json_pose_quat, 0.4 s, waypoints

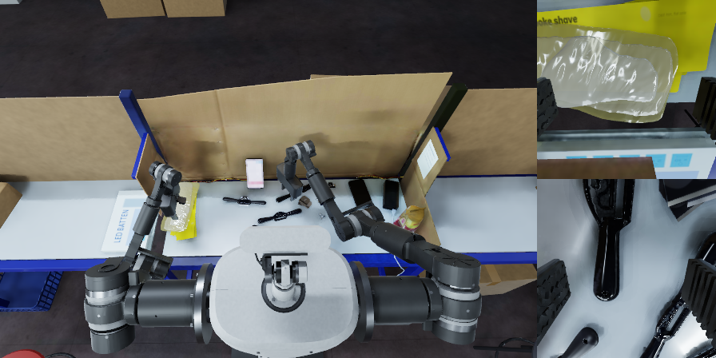R 572 -60 68, 0 0 -100, -85 -53 0, 65. L 474 426 114, -2 1 -100, -100 1 2, 80. Camera -171 21 1281, 56 1 -83, -1 -100 -2
{"right": {"position": [0.572, -0.060, 0.068], "rotation": [0.002, 0.874, -0.486, 0.002], "gripper": 0.065}, "left": {"position": [0.474, 0.426, 0.114], "rotation": [0.003, 0.702, -0.712, -0.009], "gripper": 0.080}}

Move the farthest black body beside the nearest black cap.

{"right": {"position": [0.576, -0.054, 0.056], "rotation": [0.000, 0.846, -0.533, 0.000]}, "left": {"rotation": [0.003, 0.702, -0.712, -0.008]}}
